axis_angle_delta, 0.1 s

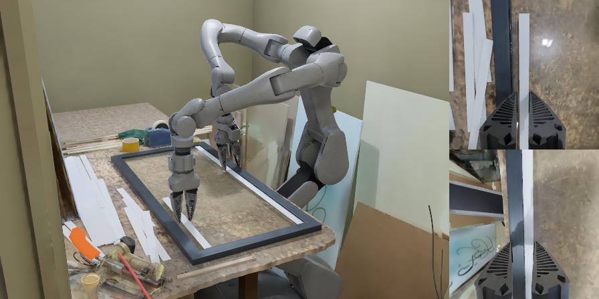R 278 -124 35, -14 -2 -99, 98 11 -15, 58. L 598 258 30, 1 1 -100, -99 -11 -1, 31. Camera 975 1684 816, -32 -88 -34, -94 35 0

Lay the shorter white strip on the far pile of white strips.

right position: 0.1 0.0 0.0; rotation: 0.06 -0.69 -0.73 0.1; gripper: 5.9
left position: -0.1 -0.1 -0.2; rotation: -0.40 0.58 -0.71 0.6; gripper: 2.6
